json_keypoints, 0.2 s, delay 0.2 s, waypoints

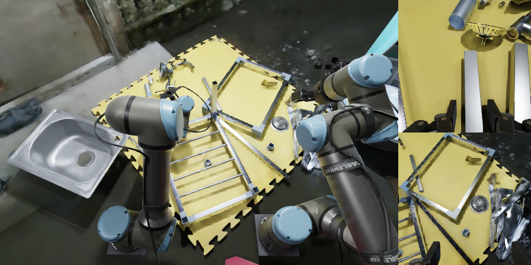R 369 -366 435, 48 0 -88, -1 -100 0, 87. L 648 195 20, 50 40 -77, 62 -79 0, 42. Camera -161 -1 1072, 53 2 -85, 1 -100 -1
{"right": {"points": [311.9, -365.8, 540.1, 369.6, -312.6, 434.6, 368.7, -420.1, 434.6]}, "left": {"points": [587.8, 147.7, 111.8, 667.3, 170.9, 19.6, 629.0, 219.9, 19.8]}}

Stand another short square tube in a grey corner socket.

{"right": {"points": [311.9, -365.8, 540.1, 369.7, -312.6, 434.6, 368.7, -420.1, 434.6]}, "left": {"points": [583.3, 144.3, 113.8, 663.0, 167.3, 21.7, 624.2, 216.0, 21.3]}}
